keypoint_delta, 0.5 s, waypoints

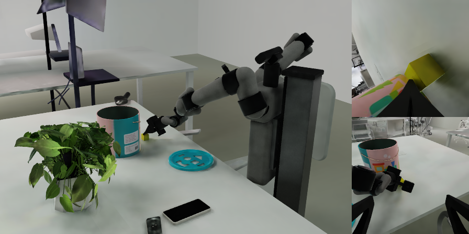R 173 591 2041, -99 15 -4, -4 1 100, 89. L -155 806 1970, -75 60 28, 50 79 -35, 0. Camera 845, 0 34 94, 100 0 0

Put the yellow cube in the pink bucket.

R500500500500501495500501504 L508476489508510494505511492
